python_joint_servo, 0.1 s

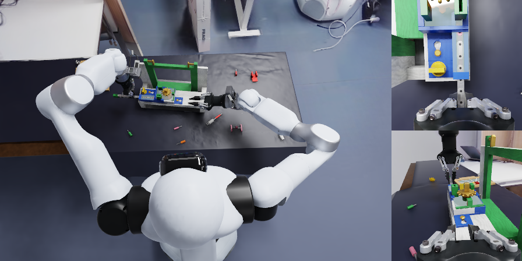R joints -6 36 -50 90 59 2 -38, 509 -31 113, 27 90 -34, 95 -30 -3, 23. L joints 122 71 -47 -71 -59 1 52, 571 261 97, -1 0 -100, -98 18 1, 12. Camera -28 -21 1167, 34 -2 -94, -9 -100 -1
right.servo_j([-0.108, 0.622, -0.877, 1.566, 1.034, 0.026, -0.664])
right.gripper.move(0.023)
left.servo_j([2.128, 1.237, -0.815, -1.240, -1.037, 0.013, 0.899])
left.gripper.move(0.012)

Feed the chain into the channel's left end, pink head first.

left.servo_j([2.127, 1.242, -0.825, -1.247, -1.038, 0.025, 0.901])
left.gripper.move(0.000)
